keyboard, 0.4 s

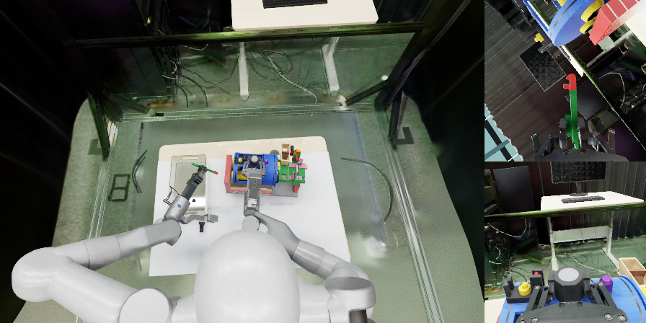R 26 1009 490, 7 0 100, 100 0 -7, 34. L -171 981 440, 39 14 91, -56 82 11, 14. Camera 1229, -2 90 43, 100 2 0

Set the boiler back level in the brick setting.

R> d1 f11 x34 L> x14
